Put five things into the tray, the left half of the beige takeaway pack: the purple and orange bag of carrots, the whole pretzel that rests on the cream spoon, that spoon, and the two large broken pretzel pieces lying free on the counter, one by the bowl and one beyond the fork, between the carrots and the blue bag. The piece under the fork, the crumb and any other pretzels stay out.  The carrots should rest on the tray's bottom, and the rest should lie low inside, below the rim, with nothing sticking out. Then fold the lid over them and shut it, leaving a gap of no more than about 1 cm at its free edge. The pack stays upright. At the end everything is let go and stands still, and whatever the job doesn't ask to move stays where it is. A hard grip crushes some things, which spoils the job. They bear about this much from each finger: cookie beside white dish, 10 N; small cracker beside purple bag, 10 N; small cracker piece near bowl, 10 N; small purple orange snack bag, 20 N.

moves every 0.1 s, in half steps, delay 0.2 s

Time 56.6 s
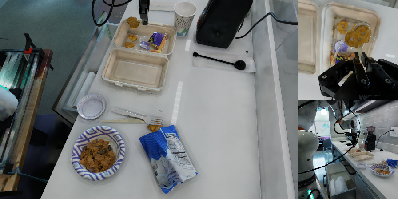C563 R497615392500600500505500600009e397508342

R498518500
R500534500
R500562500
R502582500
R504582502
R504570502
R504548502
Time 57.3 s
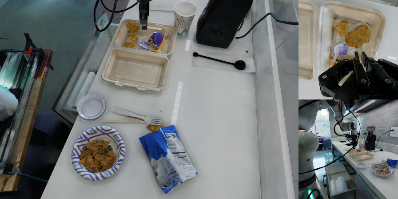C563 R496624392498600499505502600009e399510343

R504532502
R504520502
R504514502
R504510500504500496514
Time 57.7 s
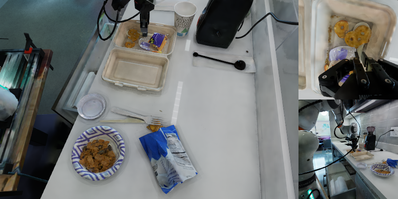C563 R496630392498600498505502600009e401512344

R502508500504500496511
R502506500504500496511
R502506502
R502506502
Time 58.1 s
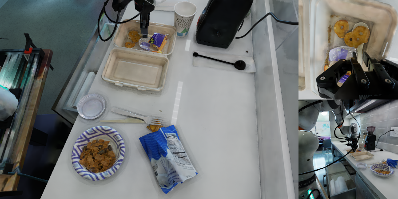C563 R496630392498600498505502600021e401512344

R500506500
hold
hold
hold
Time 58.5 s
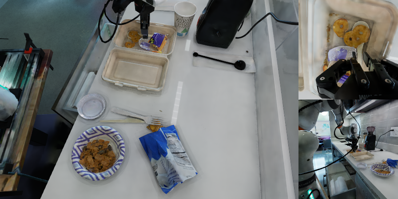C563 R497631392500600499505501600021e401512344

R498494500
R498494500
R498494500
R498496500
R496498502
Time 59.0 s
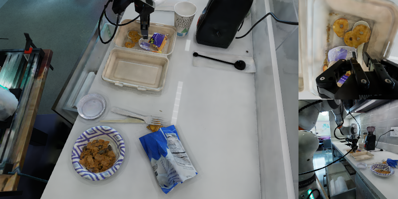C563 R497631392500600500505500600021e401512344

R496500502
hold
hold
hold
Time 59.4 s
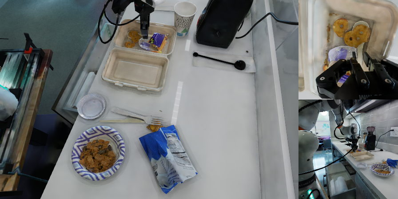C563 R497631392500600500506500600021e401512344

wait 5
R500480498
R500462498
R498428494
R494400490
